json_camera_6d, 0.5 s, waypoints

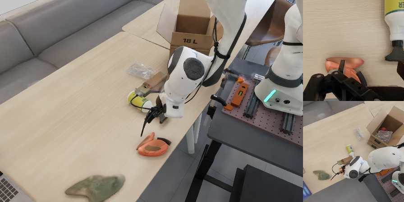R 14 63 859, -33 46 83, 64 -54 55, 84. Camera 848, 1 -66 -75
{"arm": {"position": [0.014, 0.063, 0.859], "rotation": [-0.695, -0.709, 0.116, 0.640, -0.537, 0.550], "gripper": 0.084}}

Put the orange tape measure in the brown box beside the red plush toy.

{"arm": {"position": [0.082, 0.139, 0.851], "rotation": [-0.850, -0.379, -0.366, 0.042, -0.741, 0.670], "gripper": 0.084}}
